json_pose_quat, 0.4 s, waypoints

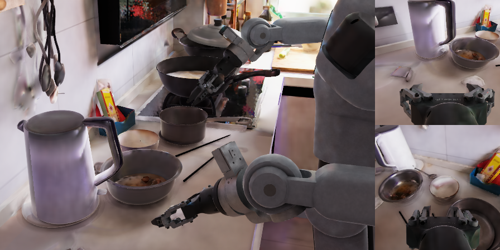R 490 -145 160, 48 58 -66, 69 -71 -14, 47. L 303 335 110, 79 -22 -56, -27 -96 0, 102. Camera -86 1026 655, 41 -82 -40, -89 -45 1
{"right": {"position": [0.490, -0.145, 0.160], "rotation": [0.211, -0.855, -0.313, -0.356], "gripper": 0.047}, "left": {"position": [0.303, 0.335, 0.110], "rotation": [0.065, 0.876, -0.120, 0.462], "gripper": 0.102}}

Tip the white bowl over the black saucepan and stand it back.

{"right": {"position": [0.626, -0.102, 0.130], "rotation": [0.235, -0.834, -0.390, -0.311], "gripper": 0.042}}
